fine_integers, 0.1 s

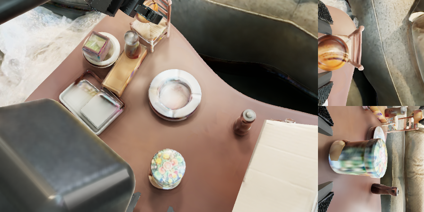R 194 -52 55, 94 8 -34, 9 -100 0, 82. L 609 210 203, 48 -11 -87, -21 -98 1, 67. Camera 86 -119 1135, 30 16 -94, 48 -88 0
19378,-5238,5524,-25316,-1130,-17773,8226,60941,20964,20269,29657,-3058,7809,6731

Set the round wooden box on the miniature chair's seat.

19402,-5252,5511,-25320,-1132,-17773,8240,62120,21326,17612,29753,-2870,8032,5034
